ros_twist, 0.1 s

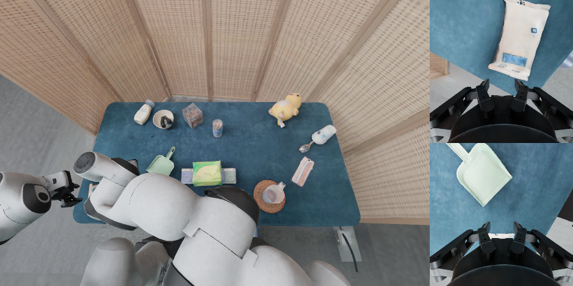R 320 389 79, 0 3 -100, -94 -34 -1, 58. L 249 653 57, 2 1 -100, -83 -55 -2, 62. Camera 213 -18 869, 39 4 -92, 7 -100 -1

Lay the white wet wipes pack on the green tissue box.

right_twist: {linear: {x: -0.010, y: 0.048, z: -0.021}, angular: {x: 0.00, y: 0.00, z: 0.00}}
right_gripper: {position: 0.058}
left_twist: {linear: {x: -0.018, y: 0.010, z: -0.005}, angular: {x: 0.00, y: 0.04, z: -0.19}}
left_gripper: {position: 0.062}
